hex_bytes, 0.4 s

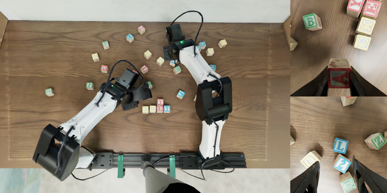R 145 825 483, 1 90 43, 99 -6 11, 50. L -39 814 240, 27 95 18, 26 11 -96, 29. Camera 909, 1 95 30, 100 -1 0

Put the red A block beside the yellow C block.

8F482D8CC7C07F6A0B8128468AB86778C7F493ED3A
